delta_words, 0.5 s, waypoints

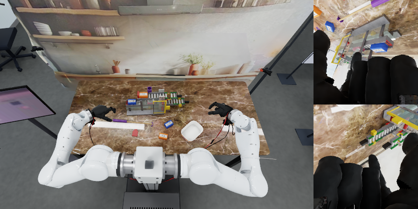R 368 993 553, -93 34 16, -31 -47 -83, 51, tips -8 -107 213, 5 -178 200, -24 -127 100, -12 -128 91, 9 -120 81. L -314 1055 552, 68 70 -20, 24 4 97, 50, tips -39 113 206, -23 172 201, -28 125 101, -16 123 93, 2 118 86. Camera 1264, 0 85 53, 100 0 0

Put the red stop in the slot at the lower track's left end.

R right 0 close 1 L right 51 down 54 near 18 tipaway 19 cw 26 tipleft 11 open 4t499499500
